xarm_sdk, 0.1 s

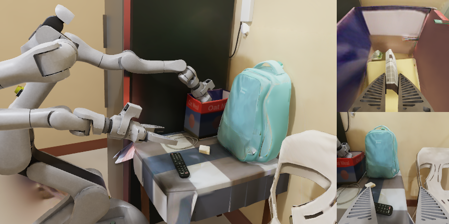R 347 -252 235, 94 2 -34, 2 -100 0, 119. L 830 186 126, 63 12 -77, 15 -99 -3, 32. Camera 1 -1122 678, 35 87 -34, 93 -37 0
right.set_servo_cartesian([347.5, -251.6, 235.5, -179.3, -70.4, 0.7])
right.set_gripper_position(843)
left.set_servo_cartesian([830.4, 185.6, 125.9, -177.4, -40.0, 6.9])
left.set_gripper_position(230)

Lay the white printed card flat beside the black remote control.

right.set_gripper_position(842)
left.set_servo_cartesian([831.1, 185.9, 127.5, -177.3, -40.1, 6.9])
